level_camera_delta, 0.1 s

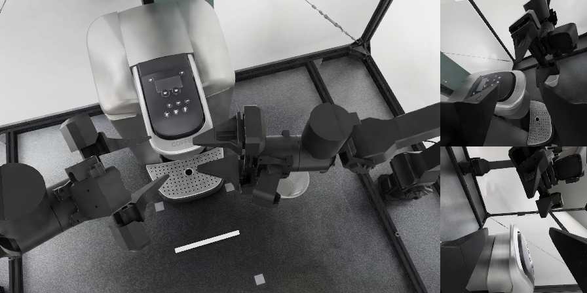R -27 505 225, -100 1 -2, -2 -100 8, 86. L -96 463 199, 74 30 60, 39 53 -75, 56. Camera 813, 0 90 43, 100 0 0

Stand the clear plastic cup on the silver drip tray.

R513509502489501495500 L500500500500500500501
